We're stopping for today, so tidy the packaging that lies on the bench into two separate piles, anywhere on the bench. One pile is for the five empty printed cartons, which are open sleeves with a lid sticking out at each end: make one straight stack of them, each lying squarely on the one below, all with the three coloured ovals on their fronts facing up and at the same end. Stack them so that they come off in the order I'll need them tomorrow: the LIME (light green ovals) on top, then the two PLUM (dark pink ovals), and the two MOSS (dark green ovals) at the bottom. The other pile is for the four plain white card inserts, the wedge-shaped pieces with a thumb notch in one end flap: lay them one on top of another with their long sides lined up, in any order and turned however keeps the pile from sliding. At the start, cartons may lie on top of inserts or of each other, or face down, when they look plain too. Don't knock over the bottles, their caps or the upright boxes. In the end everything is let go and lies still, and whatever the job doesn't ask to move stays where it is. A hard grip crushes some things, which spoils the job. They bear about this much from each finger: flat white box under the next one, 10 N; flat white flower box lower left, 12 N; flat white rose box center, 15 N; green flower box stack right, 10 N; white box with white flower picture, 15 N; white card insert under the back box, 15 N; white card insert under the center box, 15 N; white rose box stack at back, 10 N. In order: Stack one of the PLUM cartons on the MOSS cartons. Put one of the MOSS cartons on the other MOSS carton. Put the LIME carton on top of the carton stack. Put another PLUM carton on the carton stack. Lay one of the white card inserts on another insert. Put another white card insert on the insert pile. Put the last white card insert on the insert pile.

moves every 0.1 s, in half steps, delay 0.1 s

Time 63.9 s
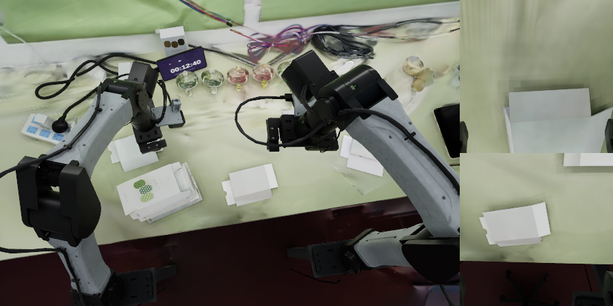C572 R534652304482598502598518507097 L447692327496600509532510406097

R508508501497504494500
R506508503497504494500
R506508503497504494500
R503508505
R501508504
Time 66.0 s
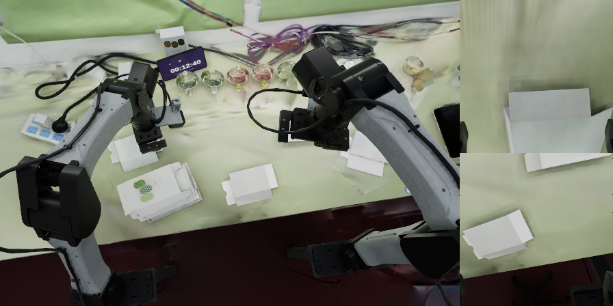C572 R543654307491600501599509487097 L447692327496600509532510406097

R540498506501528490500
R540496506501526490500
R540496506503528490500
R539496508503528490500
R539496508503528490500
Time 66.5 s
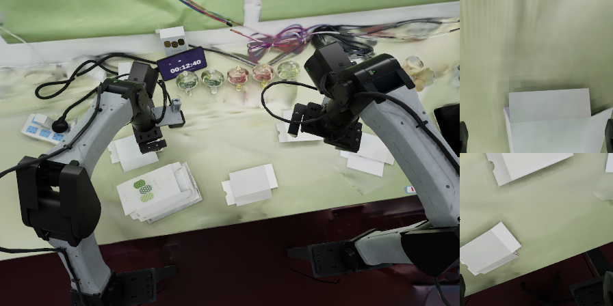C572 R551654309498600502595503467097 L447692327496600509532510406097

R541498508503526490500
R539498508503526490500
R540498506504526488500
R551504509502536486500
R563508513502544484500
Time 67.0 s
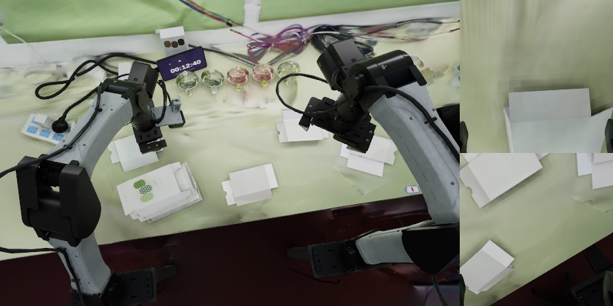C572 R558654311503600502588498453097 L447692327496600509532510406097

R573518514503550480500
R573526512501550480500
R569540510501550480500
R566552507499552480500
R560558506501552480500
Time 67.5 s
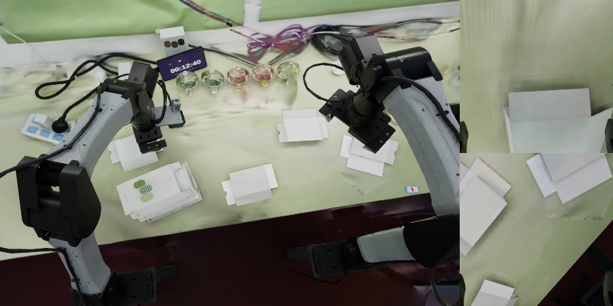C572 R571657315513599502568492428097 L447692327496600509532510406097

R558560504501552480500
R558560504503552480500
R558560502503552480500
R558562502505552480500
R559560500507550481500
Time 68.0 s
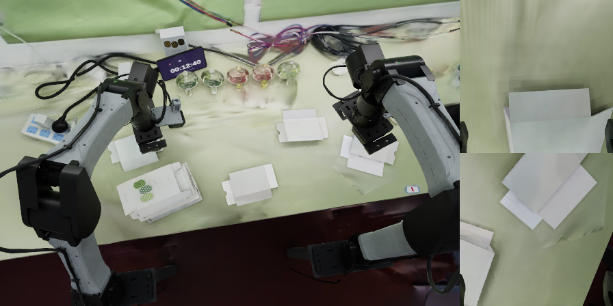C572 R582667318523597499540490409097 L447692327496600509532510406097

R559560498507550481500
R559560498507550481500
R559560498509550481500
R557560496511550479500
R553556493511546481500
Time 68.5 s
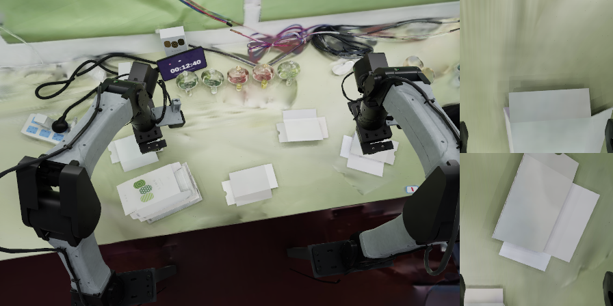C572 R593678321531595498508495400097 L447692327496600509532510406097

R547550493508542483500
R542544492506536485500
R528530488504524488500
R524526487503518490500
R522524489503516490500
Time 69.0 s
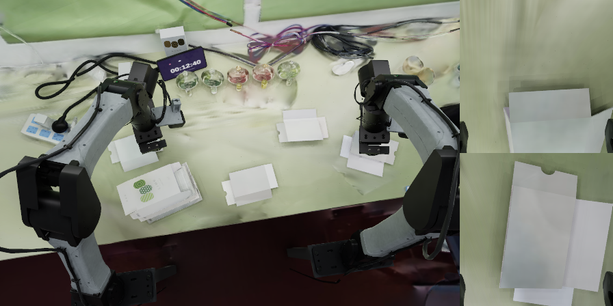C572 R600685323537593497485503401097 L447692327496600509532510406097

R522526489501516490500
R520526487501514490500
R518528486501514492500
R518526484501514492500
R518526486499512492500
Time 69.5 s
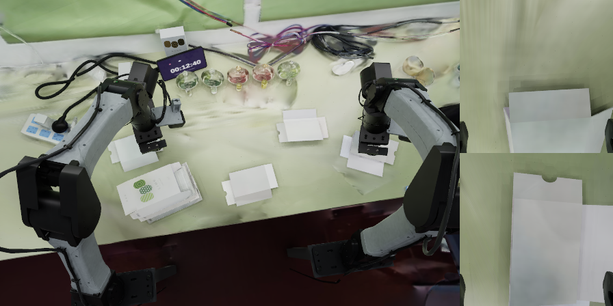C572 R603688324540592499475509404097 L447692327496600509532510406097

R514522486499510494500
R510518485497506494500
R506514483497504495500
R506514483495502495500
R506514485495500495500
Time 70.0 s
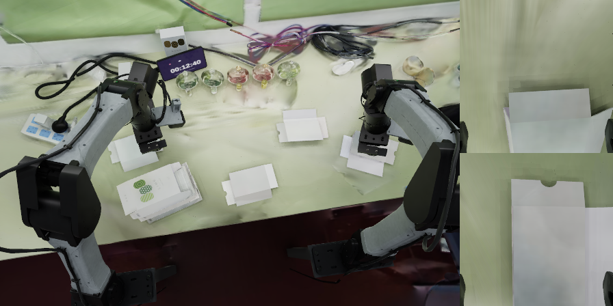C572 R605689324540591498472511405097 L447692327496600509532510406097

R506512485495500495500
R504510488
R503506492
R501502496
hold
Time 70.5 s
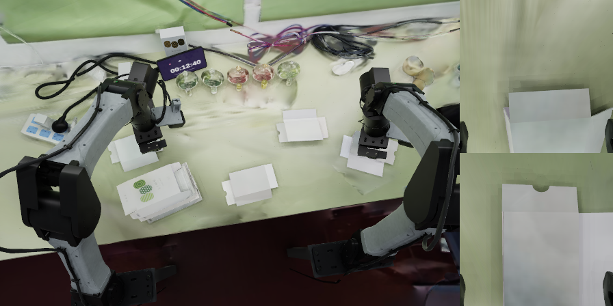C572 R605691322542591496472509404097 L447692327496600509532510406097

hold
hold
R500512498 L503514496504500501500
R500522498502500500500 L505526493
R501524496 L502532482502500500500
R501524494500502500500 L504528474
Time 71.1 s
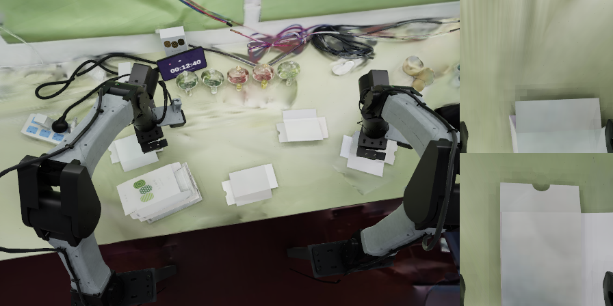C572 R605693322543590497472510405097 L447695329497599512532512406097

R501522494 L505520478
R501520494 L505514480
R501514496 L504506484
R502512498 L502502484
R502514498 L504502486
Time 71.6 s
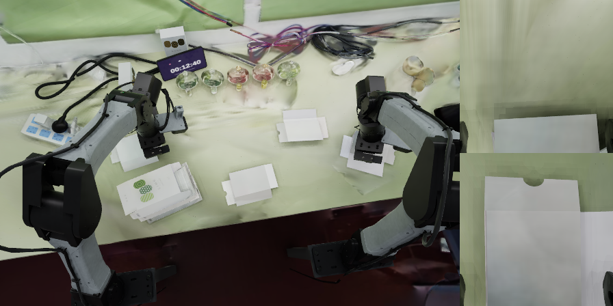C572 R605697321543590497471511405097 L447700327497599511531512406097

R503516496 L504504486
R503516494 L504504486
R503510496 L502502486
R502504498 L502500486
L502498486
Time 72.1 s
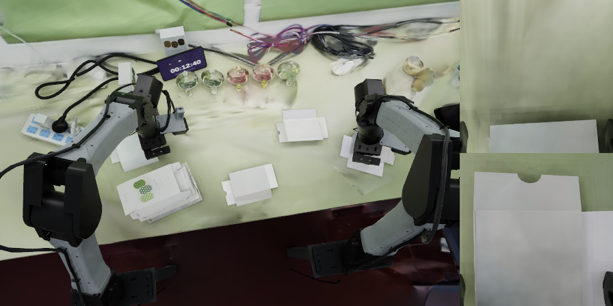C572 R606700321543590497471511405097 L448701327497599512531512406097

L502498486
L502498488
L501498490
L499498494
L499498496
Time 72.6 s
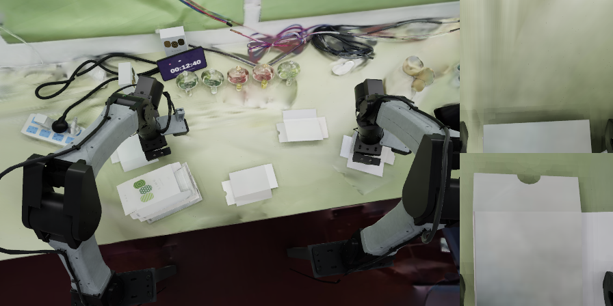C572 R606700321543590497471511405097 L448701325497599512532512406097

hold
hold
hold
R500500502500500498468 L498498500502500502468
R500500500500500498468 L498498500502500500468
R500500502500500500484 L497496504504500501485
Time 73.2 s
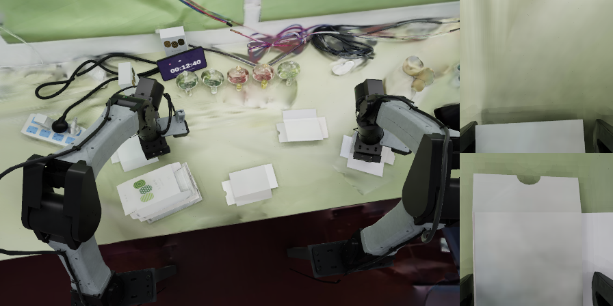C572 R606700321543590497471510405075 L448701324496599511532511406074

L497494508
L497494508
L497494508
L497496508
L497496506
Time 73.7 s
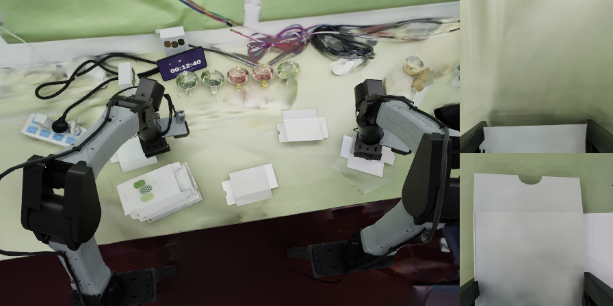C572 R606700321543590497471510405067 L448701324497599511531512406068

L497496504
L500496502
hold
hold
hold
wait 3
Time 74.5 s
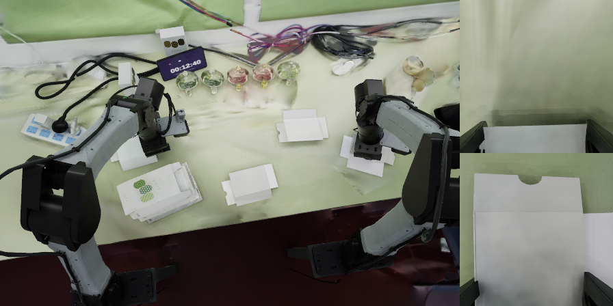C572 R606700321543590497471510405067 L448701325497599513531513406068

hold
L501490510502500500500
L503478519506500499500
L505460521506500499500
L505442523506500499500
L529432524508504497500
L551432525510506497500
L575446525512510498500
L592458523513512496500
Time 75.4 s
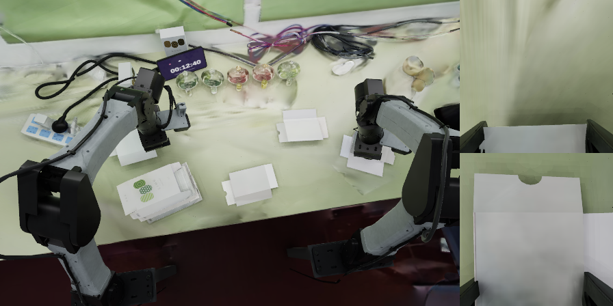C572 R606700321543590497471511405067 L452692327496599514529515406068

L582470520510510497500
L580476521511510495500
L584484524513512496500
L584492524510514497500
L588498520513514496500
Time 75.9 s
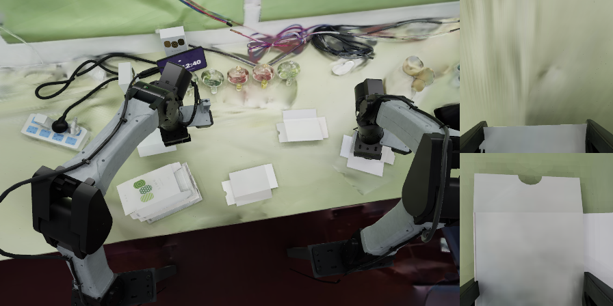C572 R606700321543590497471511405067 L470684329502597524519523405068

L590504519513516496500
L585510512508514497500
L588510506508514497500
L592512505508512497500
L589512502506510497500
